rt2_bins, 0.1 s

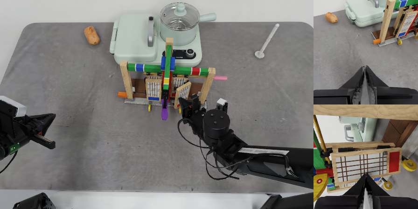R 343 -74 114, 86 43 -28, -24 -13 -96, 0. L 236 285 202, 75 -34 -57, -41 -91 0, 0. Camera -2 -1 702, 49 1 -87, 1 -100 0

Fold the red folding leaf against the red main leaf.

0 133 131 128 128 128 128 255 128 128 128 128 128 128 255
